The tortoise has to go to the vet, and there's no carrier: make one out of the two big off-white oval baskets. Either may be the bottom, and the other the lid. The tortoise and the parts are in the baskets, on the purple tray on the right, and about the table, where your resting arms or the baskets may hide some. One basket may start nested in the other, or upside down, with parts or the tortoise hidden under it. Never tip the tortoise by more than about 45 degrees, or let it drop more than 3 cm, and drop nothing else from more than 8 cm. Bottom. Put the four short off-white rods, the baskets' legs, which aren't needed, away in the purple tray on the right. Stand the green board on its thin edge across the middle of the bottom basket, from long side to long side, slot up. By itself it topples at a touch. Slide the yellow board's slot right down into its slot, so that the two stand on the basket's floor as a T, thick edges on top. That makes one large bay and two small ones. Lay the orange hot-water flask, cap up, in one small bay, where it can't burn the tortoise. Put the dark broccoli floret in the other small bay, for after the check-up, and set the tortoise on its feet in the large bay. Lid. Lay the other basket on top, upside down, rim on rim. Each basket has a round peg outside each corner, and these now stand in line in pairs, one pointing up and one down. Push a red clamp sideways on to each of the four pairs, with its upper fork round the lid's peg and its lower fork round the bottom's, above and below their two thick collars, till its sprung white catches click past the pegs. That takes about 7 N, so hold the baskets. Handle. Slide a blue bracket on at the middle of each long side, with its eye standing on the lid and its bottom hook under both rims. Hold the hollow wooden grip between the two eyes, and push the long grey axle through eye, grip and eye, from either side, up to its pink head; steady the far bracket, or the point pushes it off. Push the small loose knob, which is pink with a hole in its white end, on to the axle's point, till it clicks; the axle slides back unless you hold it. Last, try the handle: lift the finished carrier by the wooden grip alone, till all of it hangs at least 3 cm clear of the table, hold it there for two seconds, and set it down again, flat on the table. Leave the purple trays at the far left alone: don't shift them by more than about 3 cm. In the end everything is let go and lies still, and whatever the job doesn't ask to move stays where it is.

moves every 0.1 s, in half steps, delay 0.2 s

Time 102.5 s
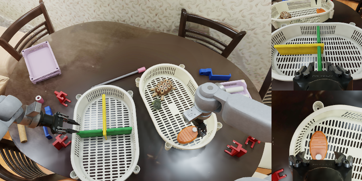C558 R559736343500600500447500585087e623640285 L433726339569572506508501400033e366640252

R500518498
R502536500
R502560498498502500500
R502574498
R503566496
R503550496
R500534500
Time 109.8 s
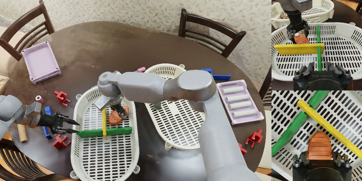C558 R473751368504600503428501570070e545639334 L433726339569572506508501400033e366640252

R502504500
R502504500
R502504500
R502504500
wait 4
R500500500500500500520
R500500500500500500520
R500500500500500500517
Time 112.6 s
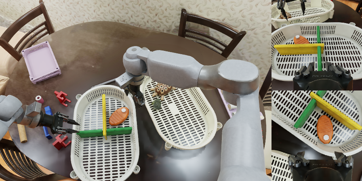C558 R494727375492600495437499577088e571627333 L433726339569572506508501400033e366640252

R618530547490520512500
R592538534490516510500
R572538529493514507500
R546528518495508505500
R531518511497506504500
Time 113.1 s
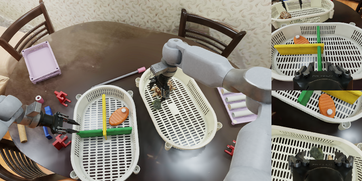C558 R521733386479597488449500586088e586629326 L433726339569572506508501400033e366640252

R515508505
R506504501
hold
hold
hold
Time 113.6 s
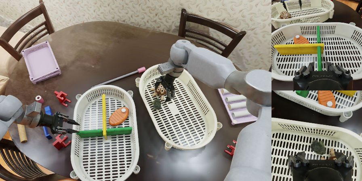C558 R525736388477597487451500587088e587632326 L433726339569572506508501400033e366640252

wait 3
R498518498500492500474
R497536495500484500474
R493560491500482498481
R492572488500486498495
R492562486498492498500
R493548491
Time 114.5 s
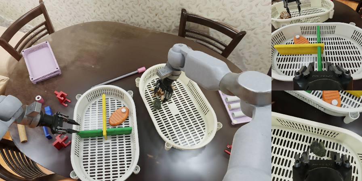C558 R523746387478596486441499581063e583635327 L433726339569572506508501400033e366640252

R495532495
R497526493
R500514498
R502506498
hold
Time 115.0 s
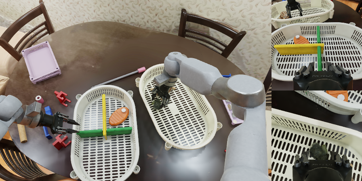C558 R522753385479597485441500580063e579640328 L433726339569572506508501400033e366640252

hold
hold
R502502498500500500460
R500502500500500500460
R500500498500500500460
R500500498500500500460
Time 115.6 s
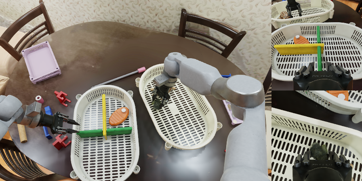C558 R522754385479597485441500580048e579640328 L433726339569572506508501400033e366640252

R502500498500500500460
R502500500500500500460
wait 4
R502486500
R502470500
R500432502
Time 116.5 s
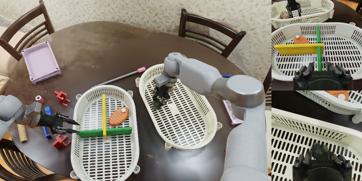C558 R522754385479597485440500580044e580638328 L433726339569572506508501400033e366640252

R496402501
R491398505
R491408503
R472434497500504500490
R450450496500508500490
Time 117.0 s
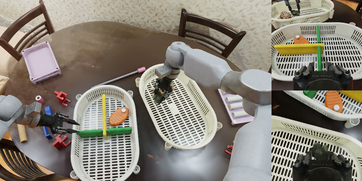C558 R522736385479597484441500580044e584632327 L433726339569572506508501400033e366640252

R419464486500510502490
R401468485502514502490
R385458482502516502490
R377442481500518502490
R367442481500518502490
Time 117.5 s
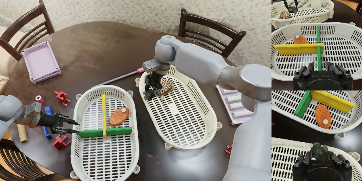C558 R504725382478597487452501588044e580628329 L433726339569572506508501400033e366640252

R363454481502520500490
R360472476502520500490
R358484476500520502490
R370502478500520502490
R384516480500520500490
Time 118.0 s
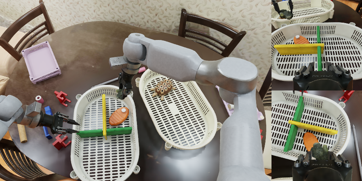C558 R470715377475597493471500596044e562625334 L433726339569572506508501400033e366640252

R398518481498518500490
R417512496503514496490
R435512503505512497490
R441514498505510497490
R465532500503506496490e442488492
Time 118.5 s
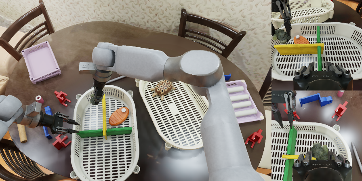C558 R446719373473596495486501599044e542619336 L433726339569572506508501400033e366640252

R485550504
R499546504
R500534498
R498514500
R500506500
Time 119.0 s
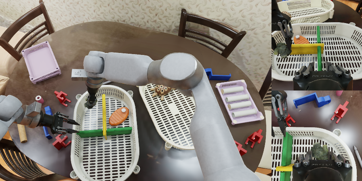C558 R439728372474596497489500599044e531619335 L433726339569572506508501400033e366640252

hold
Re494490499
Re494490499
hold
R498496502
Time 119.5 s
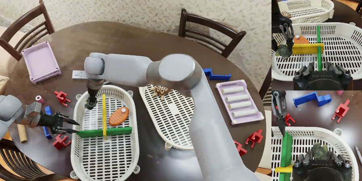C558 R439729372474597497490501599044e530619335 L433726339569572506508501400033e366640252

R496496501
R498498500
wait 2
R500512500
R500528500
R500558500
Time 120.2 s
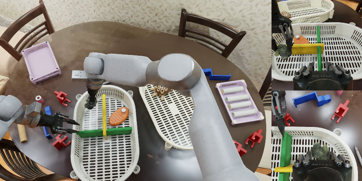C558 R439729373474596497489500599044e529621335 L433726339569572506508501400033e366640252

R500580500
R502582498
R504574501
R502554500
R502540500
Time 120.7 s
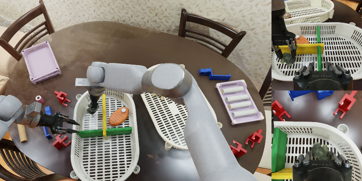C558 R439746373474596497489500599044e526629333 L433726339569572506508501400033e366640252

R500526500
R500522500
R500514500
R500506498
hold
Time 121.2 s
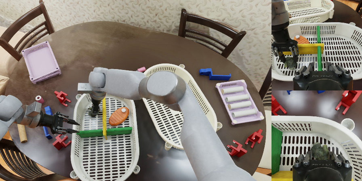C558 R439753373474597497490500599044e523635332 L433726339569572506508501400033e366640252

hold
R498502498500502500520
R498502498500502500520
R499502496500500500517
R500502498500500500506
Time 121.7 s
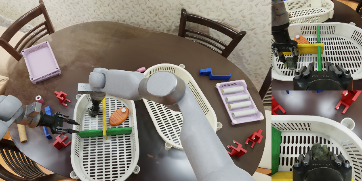C558 R439753373474597498490499600057e523635332 L433726339569572506508501400033e366640252

hold
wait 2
R504486499
R508472499
R513442504
R520422503
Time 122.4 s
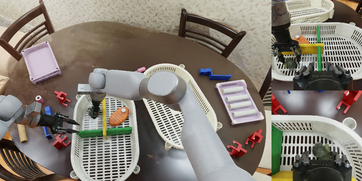C558 R440751373474597498490500600062e526632333 L433726339569572506508501400033e366640252

R531408509502496502500
R542404513502490502500
R565408525506482503500
R579416534509478506500
R601434540510476502500
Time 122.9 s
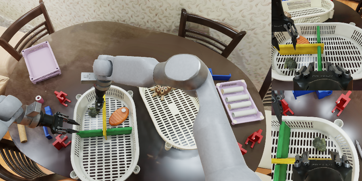C558 R449729376472596498483498598062e539618336 L433726339569572506508501400033e366640252

R609444541510472500500
R614458544511472496500
R619470549512472492500
R619486549512474488500
R621494551515476484500e550492490
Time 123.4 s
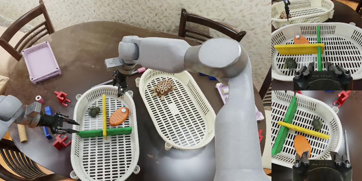C558 R476717387474597500458489590062e556605335 L433726339569572506508501400033e366640252

R621508549514478478500e540500493
R614516546512480478500
R614530546513482472500
R619540549514486468500
R600552541511488469500
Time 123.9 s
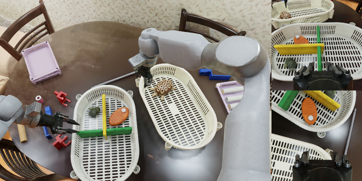C558 R504719398490599508439488578062e564603333 L433726339569572506508501400033e366640252

R584562533509492471500
R565558523506494477500e480542511
R552550519503496480500e485542508
R530532513502500488500
R517520509501500492500
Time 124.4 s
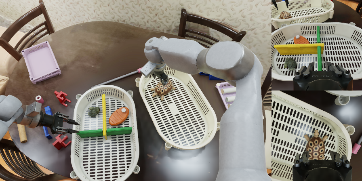C558 R527732408514598517430498572062e560607335 L433726339569572506508501400033e366640252

R509508506
R506504501
R502500500
hold
R505516505500500500539
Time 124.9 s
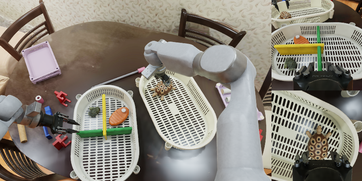C558 R530735409518597518430500572062e558612335 L433726339569572506508501400033e366640252

R509534508500500500539
R512558510500500498529
R514572513500500498510
R512562510
R512546510
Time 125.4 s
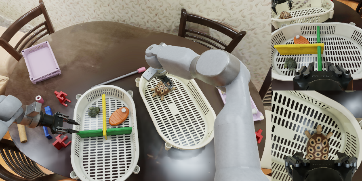C558 R531746411518597518430500571101e556618336 L433726339569572506508501400033e366640252

R506530511
R505524507
R501512504
hold
hold
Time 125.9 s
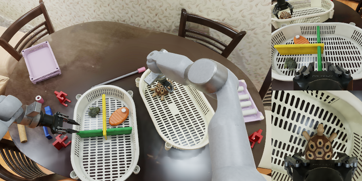C558 R534754412519597518430501572101e553626336 L433726339569572506508501400033e366640252

hold
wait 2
R500500500500500500460
R500500500500500500460
R500500500500500500460
R500500500500500500460
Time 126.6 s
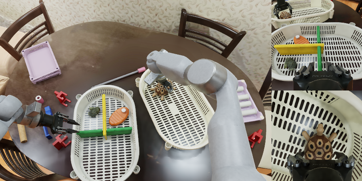C558 R534754413519597518430501572080e553626336 L433726339569572506508501400033e366640252

R500500500500500500460
R500500500500500500460
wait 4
R500486500
R500470500
R502436502
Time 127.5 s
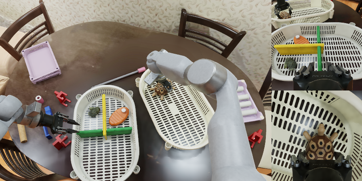C558 R533753412519597518430501572080e553625336 L433726339569572506508501400033e366640252

R505410507
R503402507
R500406502
R484424489502494500490
R467440478502490500490e524458492
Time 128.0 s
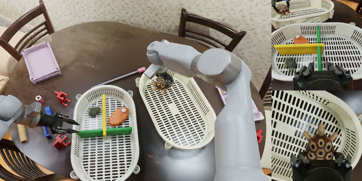C558 R533735412519597517430501571080e558613336 L433726339569572506508501400033e366640252

R448468459500484500490e515474494
R433486450500482502490
R428492445498480502490
R428486447500478500490
R428478449502478500490
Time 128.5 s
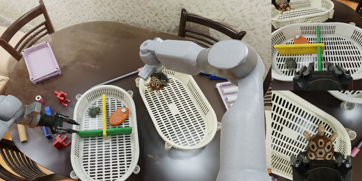C558 R523728403517597520422501563080e561605334 L433726339569572506508501400033e366640252

R428474447500478500490
R430470447500476500490
R432466448502476500490e495480495
R432468446502476502490e497482495
R432472444500476502490
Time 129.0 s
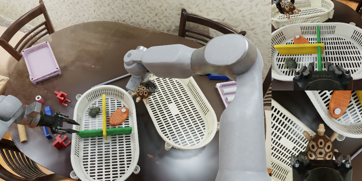C558 R504722389513596523410501544080e557599334 L433726339569572506508501400033e366640252

R436474445500476500490
R434474444500474500490
R439476443500472500490
R441478441500472500490
R441482439500470500490e490496500
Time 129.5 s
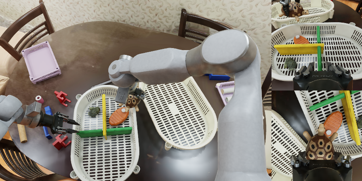C558 R488717374507597525403501523080e553594333 L433726339569572506508501400033e366640252

R442484437502468500490e492500501
R445490432500468502490
R449494430498466500490
R450492435500464500490
R450494435502464502490e487506502
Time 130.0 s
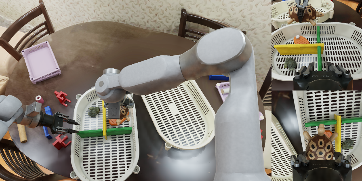C558 R474715358500597525400501495080e549593333 L433726339569572506508501400033e366640252

R457498432500464500490e493516505
R460504426498464500490
R461508428500462500490
R462510427500462500490
R466512425500462500490e488528508
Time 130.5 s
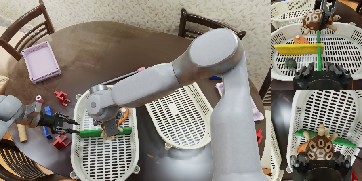C558 R463716341491597524408501462080e545595333 L433726339569572506508501400033e366640252

R468512426500462500490e492538509
R471508422498464502490
R470502424498462500490
R471506430500466500490
R474512439500470502490e488546508
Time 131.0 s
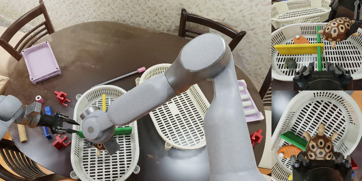C558 R455719322484597519426501433080e540601334 L433726339569572506508501400033e366640252

R486534461500482500490e502570514
R495552479498494500490
R499544494
R498530500e509548506
R497514504e513536504
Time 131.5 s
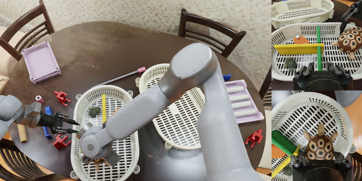C558 R451726314481597517437501422080e537609335 L433726339569572506508501400033e366640252

hold
R497494504
R499496504
R499496504
R499496504
R499496504
R499496504
R499496504
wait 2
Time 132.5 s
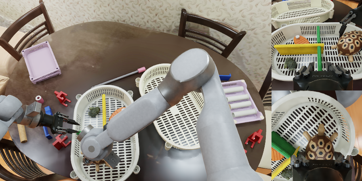C558 R451729314481597517437501423080e537615336 L433726339569572506508501400033e366640252

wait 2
R500514500
R498530500
R498560498e502566500
R498580498e504588499
R503584494
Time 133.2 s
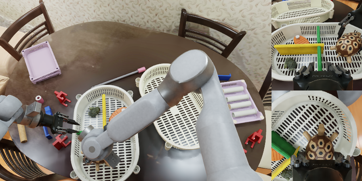C558 R450734315480596518437502422080e537619336 L433726339569572506508501400033e366640252

R503574496
R501556496e505558493
R501542496e514556492
R501530496
R500524500
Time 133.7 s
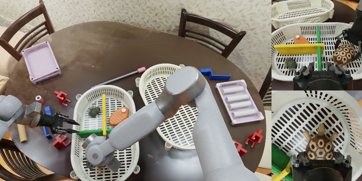C558 R451749314481597518437502422080e537634335 L433726339569572506508501400033e366640252

R500514500
R501508496e509516497
R499504496e509514497
R501504496
hold
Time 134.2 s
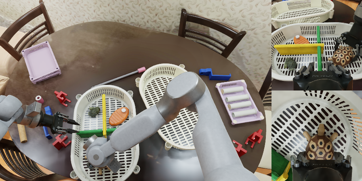C558 R451752314481597517437501423080e538639334 L433726339569572506508501400033e366640252

hold
hold
R500502498500500502519
R500502500500500502519
R500500498500500500517
R501502496500500500506
